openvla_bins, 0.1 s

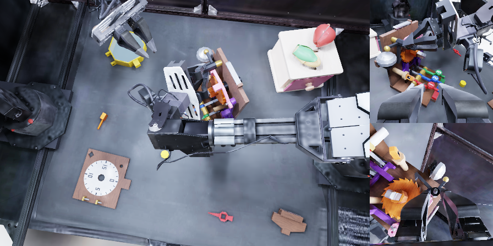R 46 -128 576, 41 -69 59, -28 -72 -64, 15. L -87 -173 571, 68 71 22, -64 71 -30, 17. Camera 718, -1 -23 -97

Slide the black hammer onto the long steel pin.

127 129 128 126 129 127 113 128 128 128 128 128 128 69
